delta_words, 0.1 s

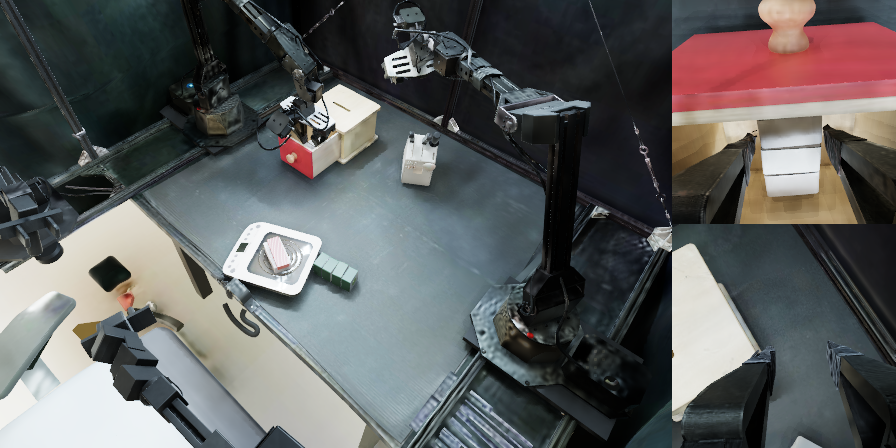R 165 602 965, -23 73 65, 94 -1 34, 31. L -56 741 870, 0 100 2, -75 -1 66, 40. Camera 794, 1 77 63, 100 -1 0

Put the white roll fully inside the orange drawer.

R tipaway 0 L down 2 away 2 tipaway 0 open 10
